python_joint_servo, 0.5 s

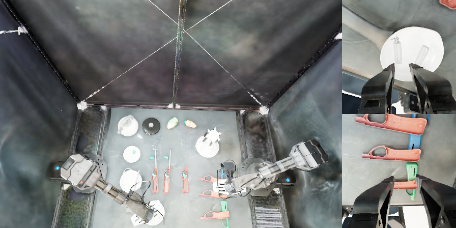R joints 22 -20 41 -1 68 112, -91 -250 132, 0 0 -100, 1 -100 0, 31. L joints -30 16 16 0 57 -152, -205 117 64, -3 -4 -100, 54 -84 2, 22. Camera -206 45 1264, 42 -2 -91, 2 -100 3
right.servo_j([0.379, -0.341, 0.718, -0.014, 1.191, 1.953])
right.gripper.move(0.031)
left.servo_j([-0.521, 0.271, 0.279, 0.001, 0.996, -2.657])
left.gripper.move(0.022)

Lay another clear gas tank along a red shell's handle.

left.servo_j([-0.526, 0.286, 0.284, -0.001, 0.981, -2.660])
left.gripper.move(0.021)
